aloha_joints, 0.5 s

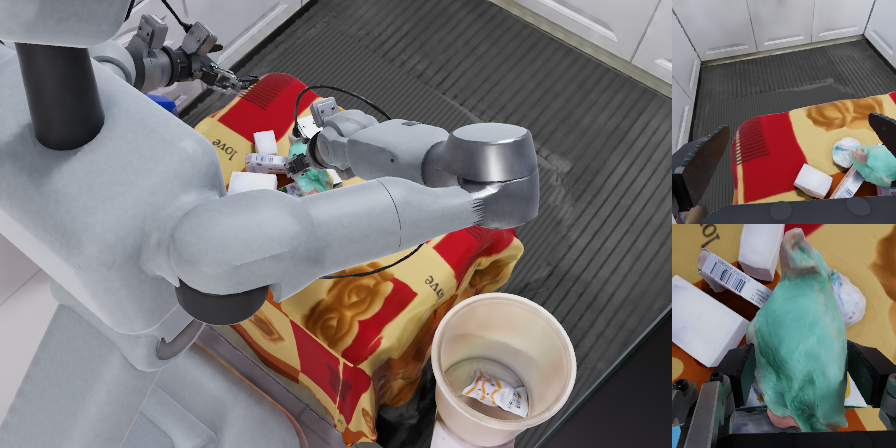R joints 19 63 -94 95 85 -22 6, 419 57 584, 16 45 -88, 92 -40 -4, 64. L joints 87 -45 -22 -137 -53 35 -32, 425 210 769, 81 -13 -57, -15 -99 1, 100. Camera -207 -530 1810, 39 32 -86, 63 -78 0
[1.518, -0.781, -0.389, -2.386, -0.923, 0.603, -0.562, 1.00, 0.326, 1.094, -1.647, 1.659, 1.490, -0.383, 0.111, 0.64]

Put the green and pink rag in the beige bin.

[1.518, -0.781, -0.389, -2.386, -0.923, 0.603, -0.562, 1.00, 0.392, 1.052, -1.629, 1.734, 1.523, -0.431, 0.115, 0.56]
